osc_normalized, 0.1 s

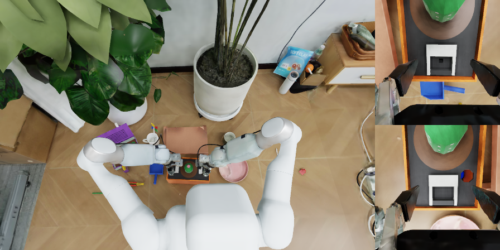R 338 -24 192, 3 27 -96, 100 -10 1, 80. L 350 150 193, -2 -19 -98, -100 9 0, 79. Camera 44 59 1506, 41 0 -91, -5 -100 -2

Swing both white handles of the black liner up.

[-0.001, 0.014, -0.066, -0.003, -0.002, 0.007, -0.60, -0.007, -0.015, -0.071, 0.000, 0.000, 0.000, -0.61]
